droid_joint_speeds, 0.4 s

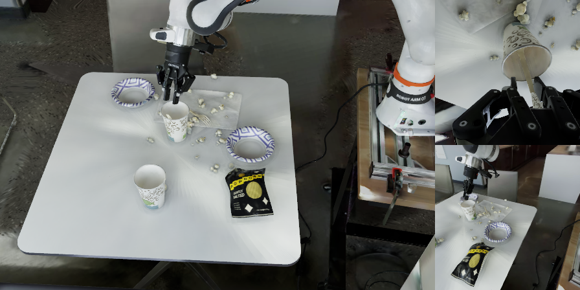R joints -10 39 23 -93 19 136 -70, 709 203 155, 9 47 -88, -91 40 12, 32. Camera 351 1224 1105, 14 -66 -73, -98 -20 0

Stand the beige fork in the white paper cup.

[0.22, 0.06, -0.37, 0.22, -0.12, -0.26, 1.03, 0.64]
